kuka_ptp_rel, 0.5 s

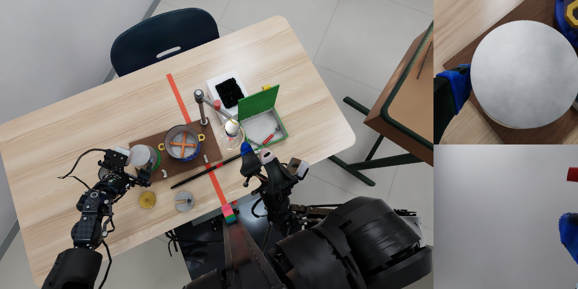R joints -26 40 -53 114 65 37 71, 187 -106 312, 91 5 40, 40 10 -91, 92. L joints -28 -51 58 68 -43 -27 3, 332 181 96, 52 -54 -66, -72 -69 0, 74. Camera 144 1 770, 18 -8 -98, -41 -91 0

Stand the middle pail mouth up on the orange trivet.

R: GRIP(93.0)
L: PTP_REL {A1 0.20, A2 -0.59, A3 -0.03, A4 0.52, A5 -0.34, A6 -0.15, A7 0.06}
L: GRIP(52.3)
